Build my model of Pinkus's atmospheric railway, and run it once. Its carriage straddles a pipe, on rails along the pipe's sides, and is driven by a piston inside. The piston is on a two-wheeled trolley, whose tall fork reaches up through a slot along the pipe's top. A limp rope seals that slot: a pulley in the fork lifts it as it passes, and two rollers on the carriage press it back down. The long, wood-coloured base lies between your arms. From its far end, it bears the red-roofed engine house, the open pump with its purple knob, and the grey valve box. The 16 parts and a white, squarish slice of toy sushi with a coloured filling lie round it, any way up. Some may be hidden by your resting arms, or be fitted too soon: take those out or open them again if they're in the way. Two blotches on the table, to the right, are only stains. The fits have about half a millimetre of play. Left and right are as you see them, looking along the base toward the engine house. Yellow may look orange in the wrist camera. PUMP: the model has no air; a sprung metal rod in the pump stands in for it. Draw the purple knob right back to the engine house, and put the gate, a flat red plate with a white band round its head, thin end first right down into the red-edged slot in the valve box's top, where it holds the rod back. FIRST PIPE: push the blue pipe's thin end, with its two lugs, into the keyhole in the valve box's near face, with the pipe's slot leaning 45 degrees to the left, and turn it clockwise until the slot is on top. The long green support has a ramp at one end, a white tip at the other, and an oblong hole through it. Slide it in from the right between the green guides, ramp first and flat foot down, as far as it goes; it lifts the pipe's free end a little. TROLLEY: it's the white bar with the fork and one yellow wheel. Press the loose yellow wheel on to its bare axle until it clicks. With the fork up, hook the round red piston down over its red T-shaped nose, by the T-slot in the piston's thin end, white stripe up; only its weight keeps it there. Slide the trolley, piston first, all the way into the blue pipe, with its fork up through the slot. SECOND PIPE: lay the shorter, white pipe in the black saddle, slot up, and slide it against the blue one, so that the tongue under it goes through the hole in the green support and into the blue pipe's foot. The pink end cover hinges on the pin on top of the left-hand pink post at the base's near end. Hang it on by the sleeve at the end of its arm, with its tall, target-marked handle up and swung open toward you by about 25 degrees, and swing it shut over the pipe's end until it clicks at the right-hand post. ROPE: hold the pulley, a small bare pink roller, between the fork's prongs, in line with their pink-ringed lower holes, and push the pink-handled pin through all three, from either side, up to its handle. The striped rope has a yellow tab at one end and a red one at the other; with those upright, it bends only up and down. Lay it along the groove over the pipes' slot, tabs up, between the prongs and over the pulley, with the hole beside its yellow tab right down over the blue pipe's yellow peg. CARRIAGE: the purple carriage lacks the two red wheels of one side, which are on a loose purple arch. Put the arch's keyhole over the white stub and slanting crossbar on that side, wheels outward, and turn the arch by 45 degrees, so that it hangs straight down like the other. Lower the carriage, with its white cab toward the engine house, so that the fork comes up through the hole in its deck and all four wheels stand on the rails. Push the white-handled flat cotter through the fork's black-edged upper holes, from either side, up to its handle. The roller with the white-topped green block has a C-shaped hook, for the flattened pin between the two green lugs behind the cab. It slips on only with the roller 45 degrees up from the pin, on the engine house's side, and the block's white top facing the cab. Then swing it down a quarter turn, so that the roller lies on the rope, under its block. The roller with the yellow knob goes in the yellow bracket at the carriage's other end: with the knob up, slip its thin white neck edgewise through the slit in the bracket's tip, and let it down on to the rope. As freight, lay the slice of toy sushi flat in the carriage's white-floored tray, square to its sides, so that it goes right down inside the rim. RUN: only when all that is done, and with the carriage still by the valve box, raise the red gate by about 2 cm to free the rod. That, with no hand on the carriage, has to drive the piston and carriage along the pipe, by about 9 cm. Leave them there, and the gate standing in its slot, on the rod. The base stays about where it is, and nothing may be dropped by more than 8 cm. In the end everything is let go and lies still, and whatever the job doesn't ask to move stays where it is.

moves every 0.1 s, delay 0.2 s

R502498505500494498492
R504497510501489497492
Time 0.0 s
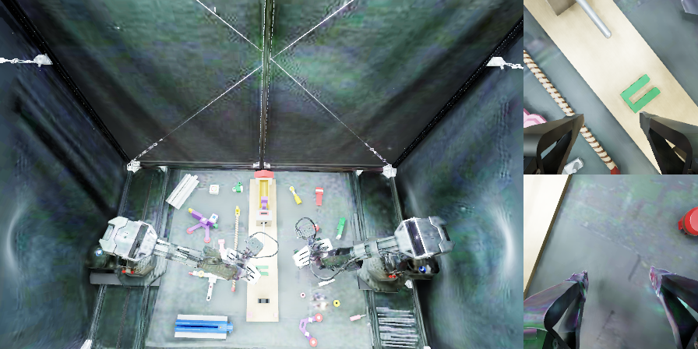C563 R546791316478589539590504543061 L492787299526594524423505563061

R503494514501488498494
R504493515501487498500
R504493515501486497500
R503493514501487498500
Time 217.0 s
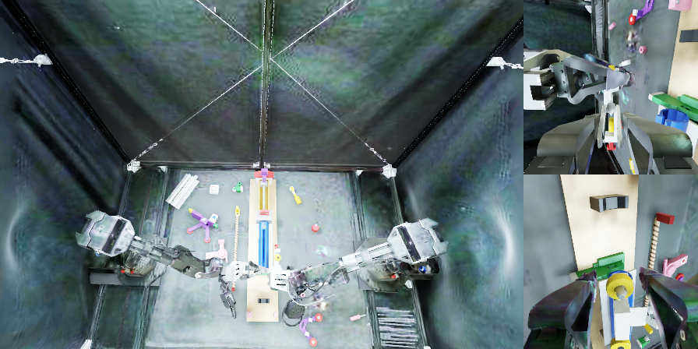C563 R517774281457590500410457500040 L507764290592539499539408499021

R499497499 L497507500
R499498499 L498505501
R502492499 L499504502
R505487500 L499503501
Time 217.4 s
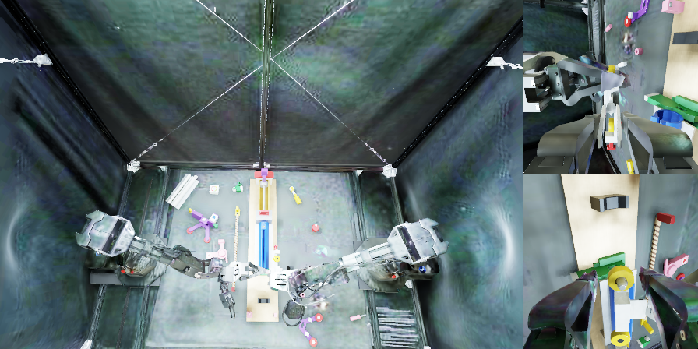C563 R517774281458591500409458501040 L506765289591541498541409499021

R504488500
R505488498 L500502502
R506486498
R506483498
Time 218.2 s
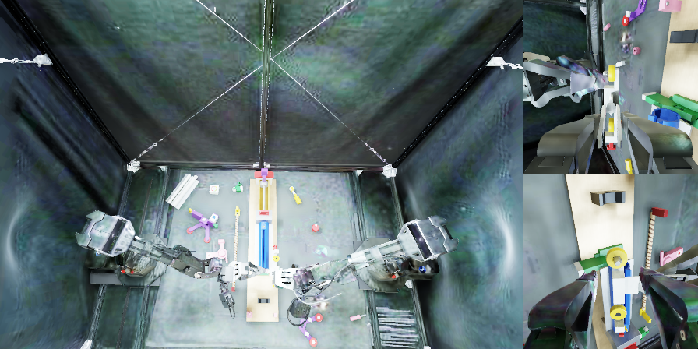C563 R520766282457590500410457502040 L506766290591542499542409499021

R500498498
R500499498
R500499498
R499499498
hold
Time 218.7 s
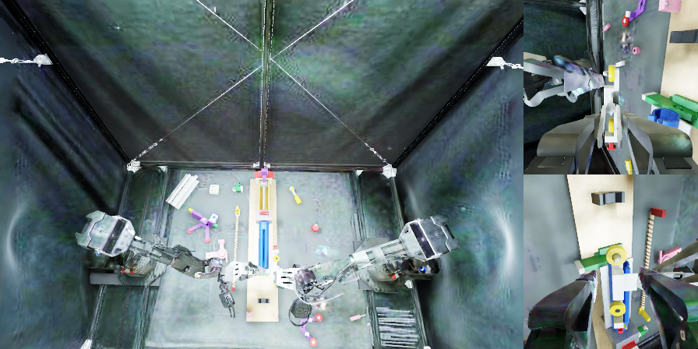C563 R521765281457590500410457501040 L506766290591542499542409499021

hold
hold
hold
R504503505497506498511
R507504510495511497511
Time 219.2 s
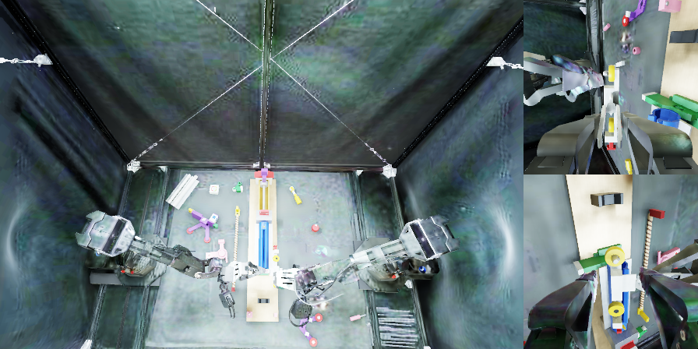C563 R521765281457590500410457501040 L506766290591542499542409499021

R508506512494513497506
R510507515494515496500
R512510516494517494500
R511509514495515495500
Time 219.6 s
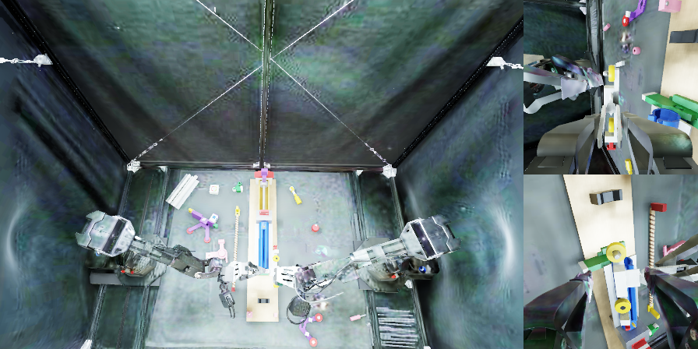C563 R522765282458591499410459512051 L506766290591542499542409499021

R512510515495515495500
R513510516494516494500
R512509515495514495500
R512509515495515495500
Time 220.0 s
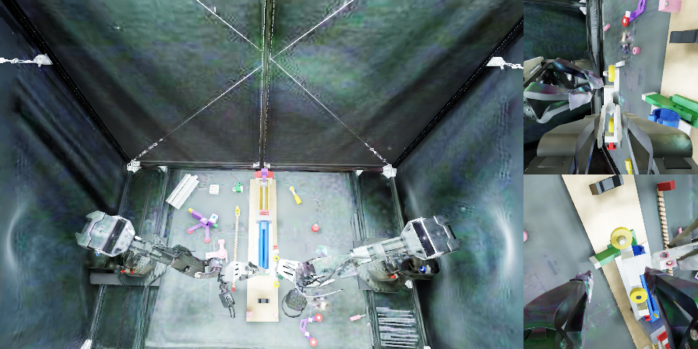C563 R524766286462593500412464530051 L506766290591542499542409499021

R513510515494517494500
R512509513495515495500
R512509514495515495500
R513510515494517494500
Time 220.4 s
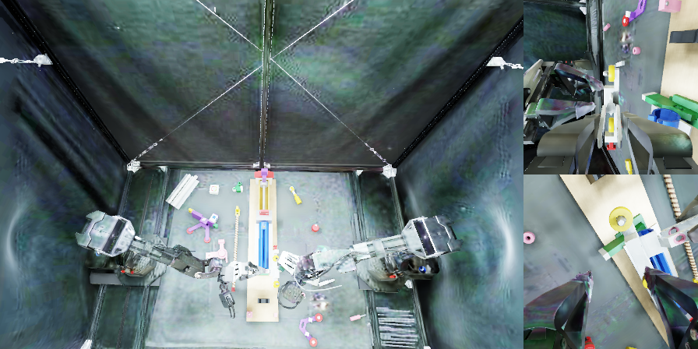C563 R527768290466594500417471548051 L506766290591542499542409499021

R512509514495515495500
R512509515495516495500
R513509514495517494500
R512509513496514495500
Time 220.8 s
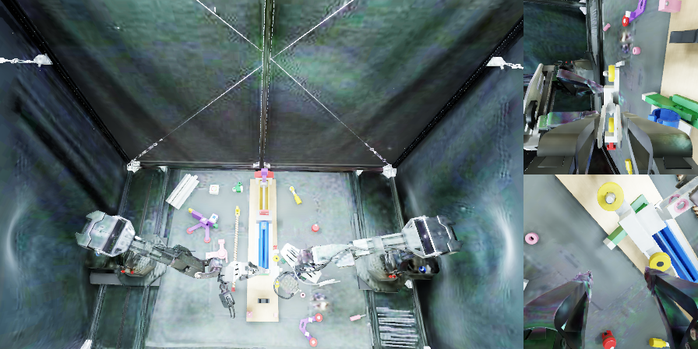C563 R529769294471596499426477563051 L506766290591542499542409499021

R512509513495515495500
R513510514495517495500
R512509512496515495500
R513509513495515495500
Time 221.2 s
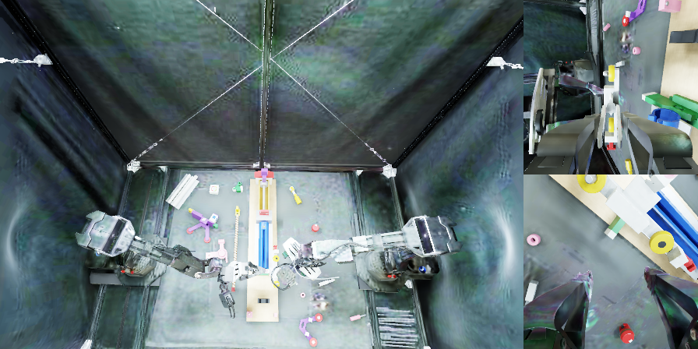C563 R532771298474597499437484576051 L506766290591542499542409499021

R513509514494517494500
R512509513496515495500
R512509513496516494500
R514511512495517494500
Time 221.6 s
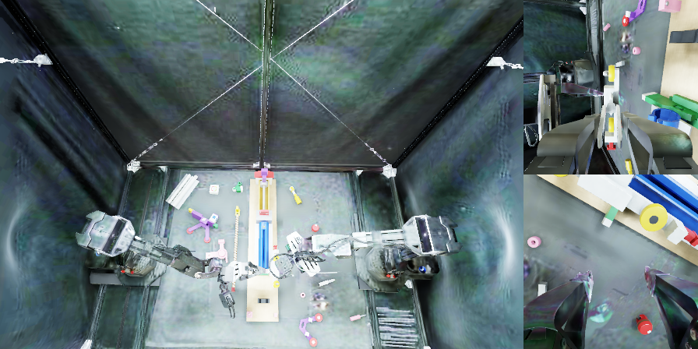C563 R534772302478597497451491587051 L506766290591542499542409499021

R512510511495514495500
R513511513495515494500
R513511513495518493500
R512511511496514494500
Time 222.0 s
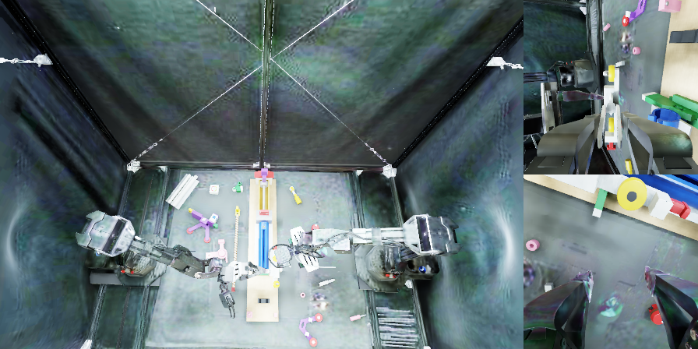C563 R536773305481598496466498594051 L506766290591542499542409499021

R513512511496515494500
R514512512495517493500
R512511510495514494500
R513511511495515494500
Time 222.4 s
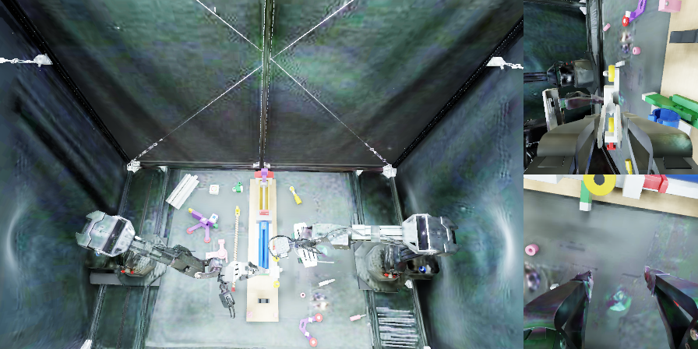C563 R539774309484599494484503599051 L506766290591542499542409499021

R514511512495518493500
R513510510496515494500
R513510511495515494500
R514511511494518493500
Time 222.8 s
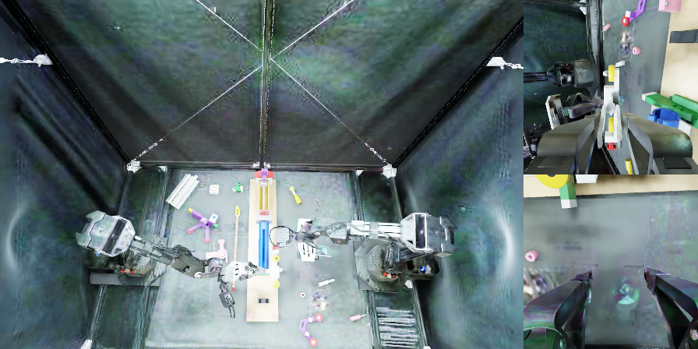C563 R541776312487599491502509600051 L506766290591542499542409499021

R512511509495514494500
R513511510495515494500
R514511510495517493500
R513510509496514494500
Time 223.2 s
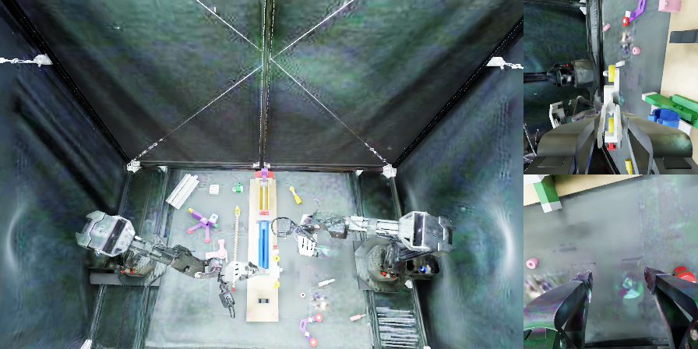C563 R543777316490599488520514597051 L506766290591542499542409499021

R513510510495515494500
R514511510494518493500
R513510509495514494500
R513510510495515494500
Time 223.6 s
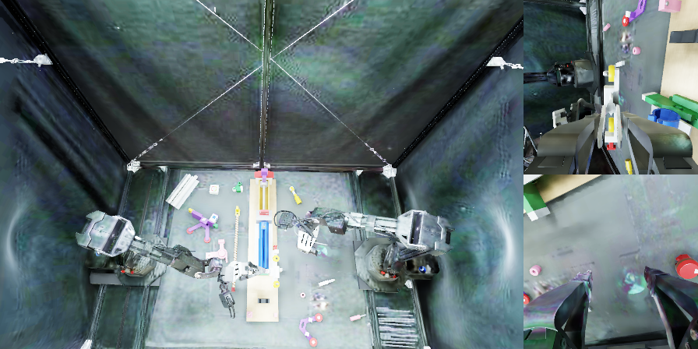C563 R545779319492599485537517591051 L506766290591542499542409499021

R513510510494518494500
R512509508496514494500
R513510509495515494500
R514510509494517493500
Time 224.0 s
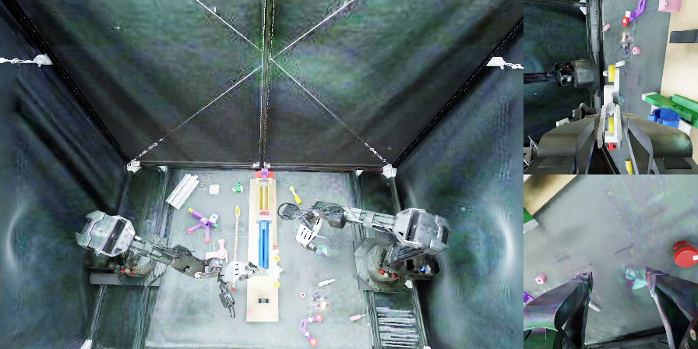C563 R548780322493598481554519582051 L506766290591542499542409499021

R513509508495514494500
R513509509495515494500
R513509509494518494500
R515510512492522493500
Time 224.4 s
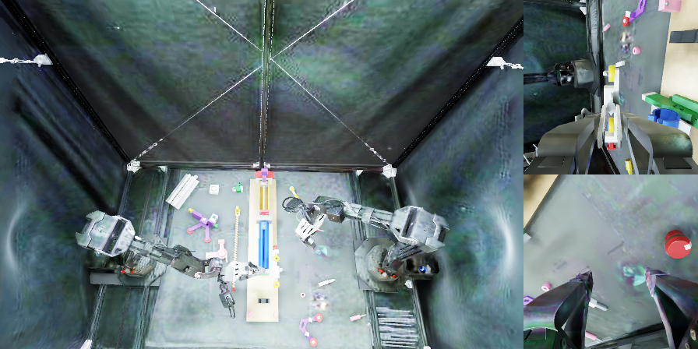C563 R550781325494597478568520571051 L506766290591542499542409499021

R516511513492522492500
R516511512492522492500
R514510512492522493500
R514509512492522493500
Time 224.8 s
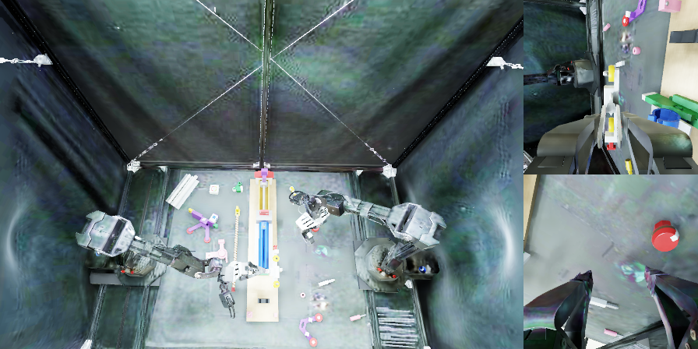C563 R553783329494596472584520551051 L506766290591542499542409499021

R514508512492521493500
R510506508494515495500
R509506508494514495500
R508505508494514495500
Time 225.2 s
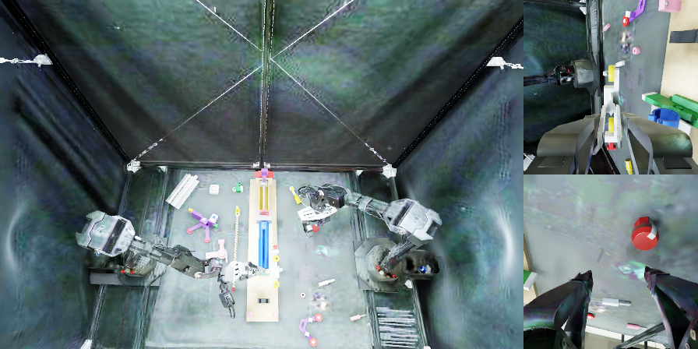C563 R556786333493594466595517527051 L506766290591542499542409499021

R509505509495514496500
R508505509495514496500
R508505508495513496500
R507505507495512496500
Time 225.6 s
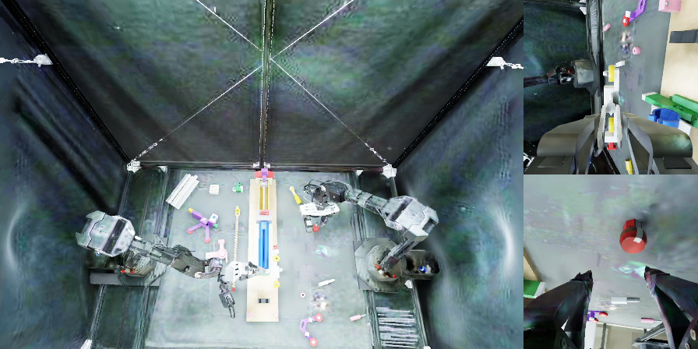C563 R558787336492592462598514512051 L506766290591542499542409499021

R507504507495511497500
R507504506496510497500
R507504506496510497500
R506503505496509497500
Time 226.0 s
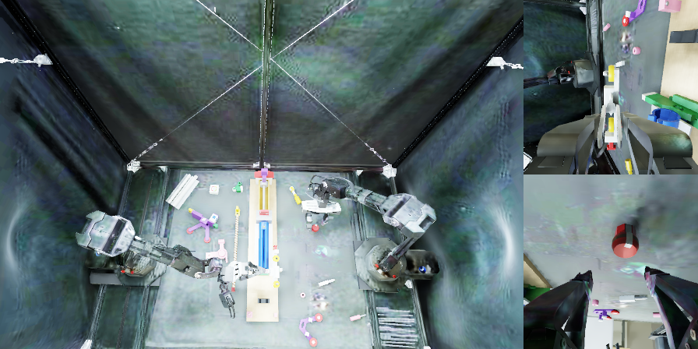C563 R560788338490590459599511498051 L506766290591542499542409499021

R506503505496508497500
R506503505496508497500
R506503505496508498500
R506504505496508498500
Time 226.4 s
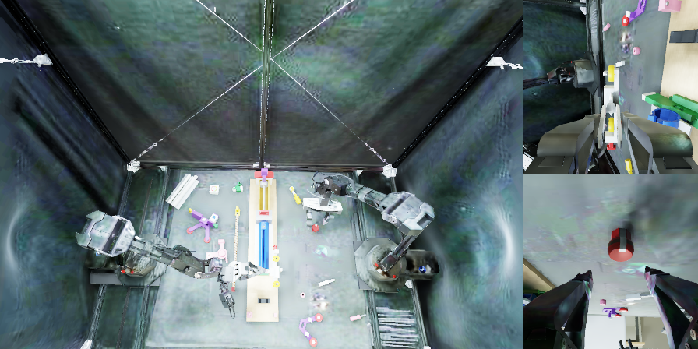C563 R561788340488589457599508489051 L506766290591542499542409499021

R506504505497508497500
R506503504497508497500
R506503504496508497500
R507504505496508498500
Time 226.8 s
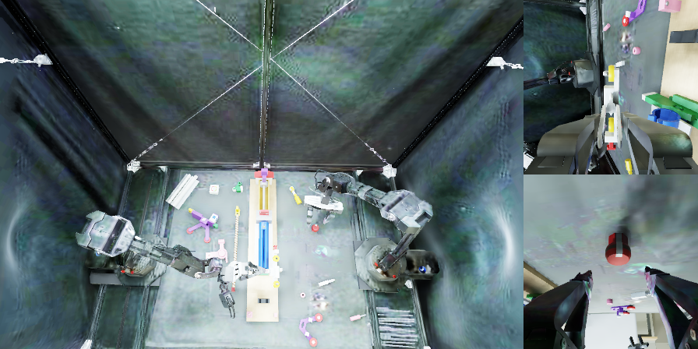C563 R562789341486588455598505481051 L506766290591542499542409499021

R507503505496508498500
R505503504497507498500
R504502502498504498500
R504502501498502499500
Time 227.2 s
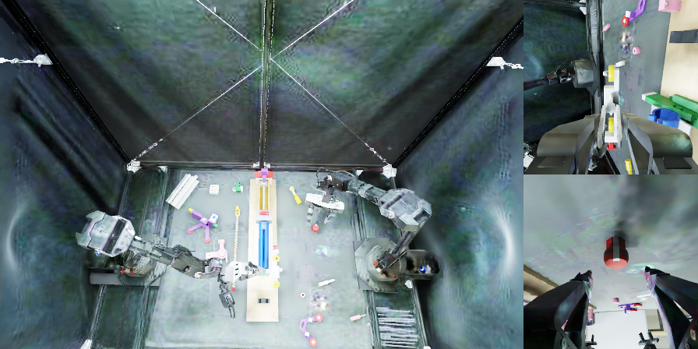C563 R563790343484587454596503473051 L506766290591542499542409499021

R504502500
R504501500
R503501500
R503501500
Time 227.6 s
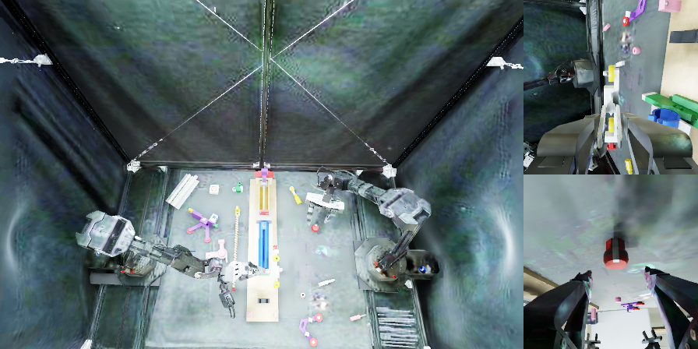C563 R563790343484587453596502471051 L506766290591542499542409499021

R502501500
hold
hold
hold
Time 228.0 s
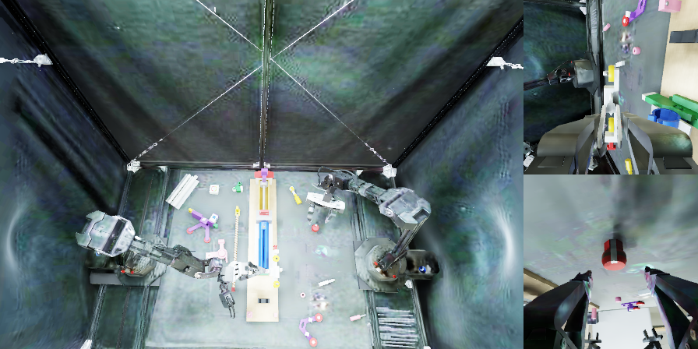C563 R564790343484586452595502470051 L506766290591542499542409499021

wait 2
R499505498500499499500
R498508496
R498509494501498499500
R498510492
R498509491500498498500
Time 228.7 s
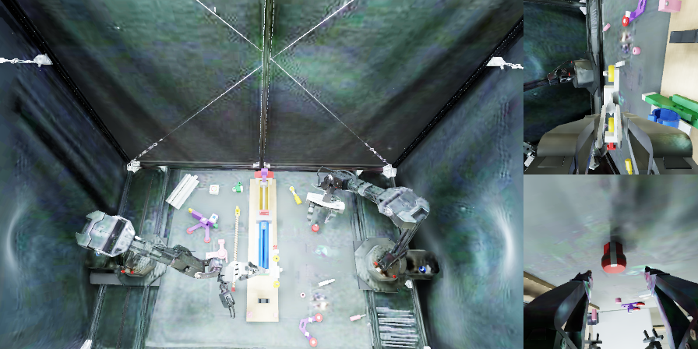C563 R564791343484586452595501470051 L506766290591542499542409499021

R499509491
R500506493
R500506493500499499500
R501507493
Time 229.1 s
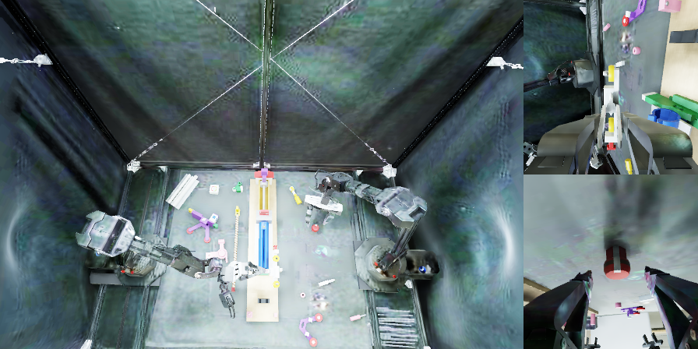C563 R563794342486587453596501472051 L506766290591542499542409499021

R500507492500498499500
R500507492
R500506492
R501506492
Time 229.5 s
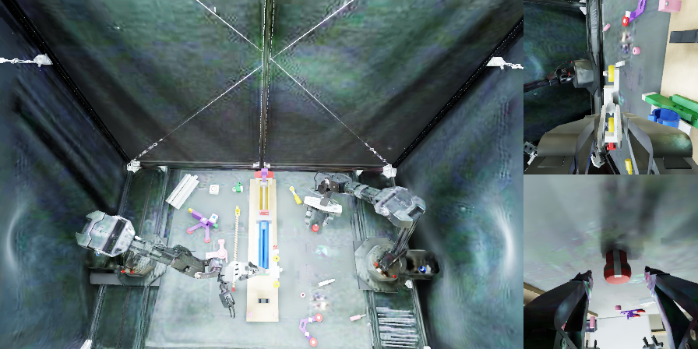C563 R562795341486587453596500472051 L506766290591542499542409499021

R501506493
R500506493499498499500
R501506492
R500506493
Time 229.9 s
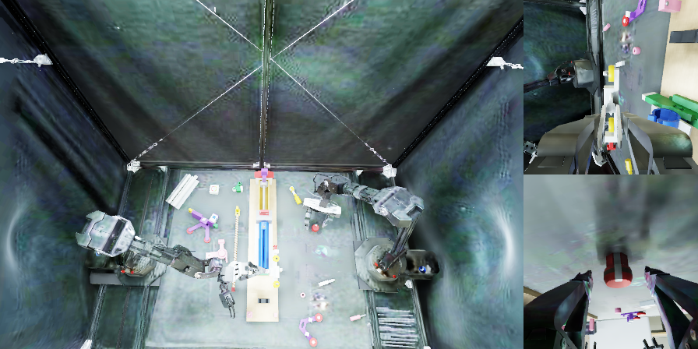C563 R562797340487587453596500472051 L506766290591542499542409499021

R501506493
R501506492
R501505493
R501504494
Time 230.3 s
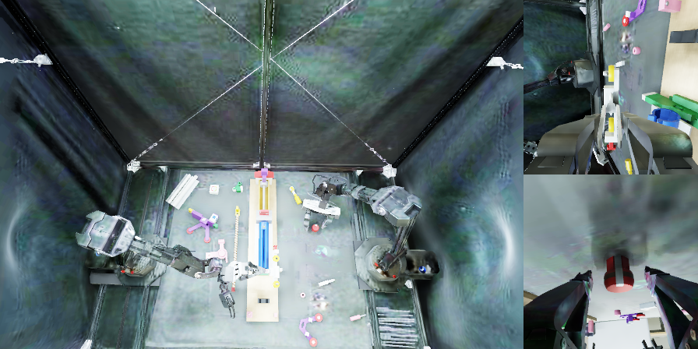C563 R562799340487587453596500473051 L506766290591542499542409499021

R501502494
R502502494
R502501494
R502502494
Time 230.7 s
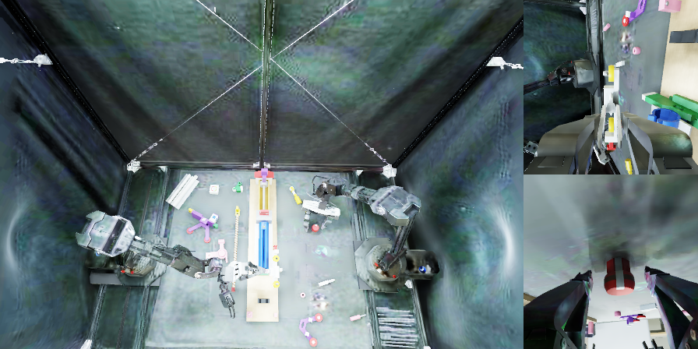C563 R561799339487587453596500473051 L506766290591542499542409499021

R501501496
hold
hold
hold
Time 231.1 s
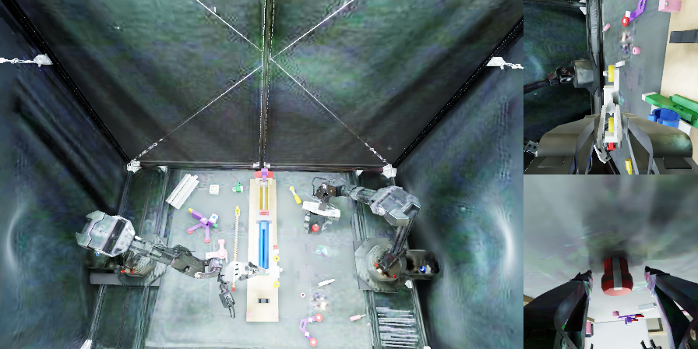C563 R562800338488587453597499474051 L506766290591542499542409499021

hold
R500500500500500499460
R500500500500501500460
R500499501501500500463
R500499501501501500471
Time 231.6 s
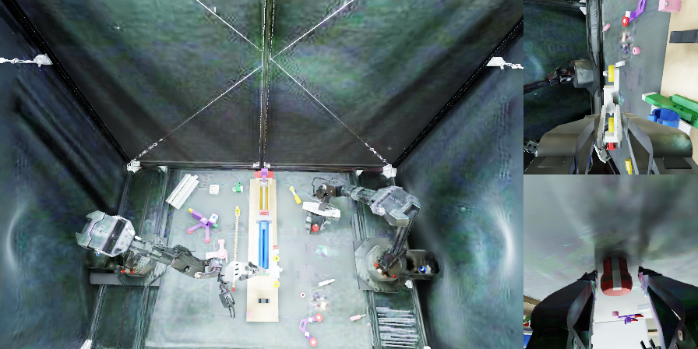C563 R562800338488587452597499474034 L506766290591542499542409499021

R500500501500501500472
R500500501500500500472
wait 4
R500494500 L499497497497502503490
R500488500 L498494494493504506490
R499483501 L499488493490505507490
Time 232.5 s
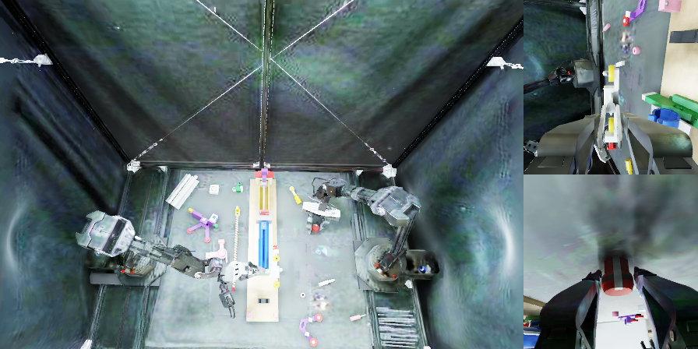C563 R562800338488587453597499474030 L506767289591542498542409499021

R498481502 L500484493490505507490
R498480502 L499484491491506508490
R497480503 L499483491492506508490
R495482501502496504490 L499483490493505509490
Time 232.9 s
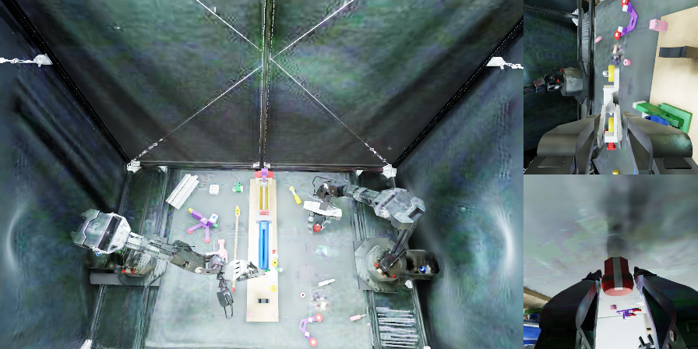C563 R563795337489587452597498475030 L504766287585551488552415506021

R491483499502491508490 L498484489493505511490
R490485498502489509490 L498486490494505510490
R488484497503488510490 L498488490496505511490
R488484496503487511490 L498488489497505512490
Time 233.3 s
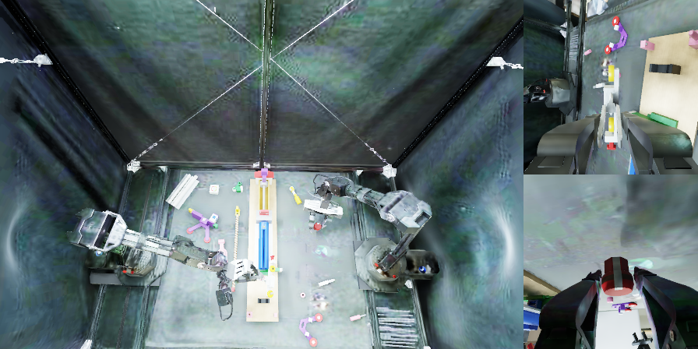C563 R562790336488587452598503480030 L503763283576561478564424509021

R488484497503488511490 L499489489498504511490
R488484497502489511490 L498494489500504513490
R487484497502488511490 L498495489500504514490
R488485496502488510490 L498497489501504513490
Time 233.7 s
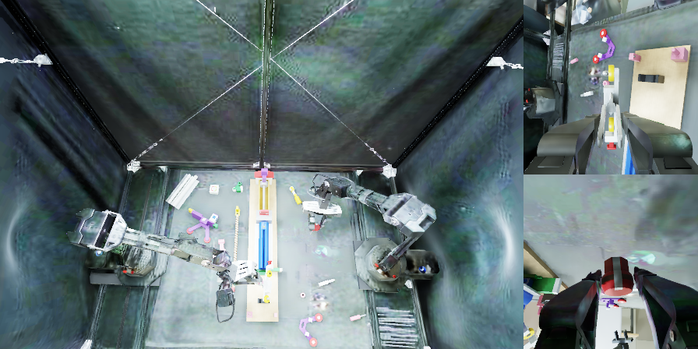C563 R559786335485587452599514495030 L501760280565571473575435508021

R488484496503488510490 L497497487502503513490
R487483496503487511490 L497497485503503513490
R487484497503488511490 L497497484503504512490
R487485496502488511490 L497496485503503513490
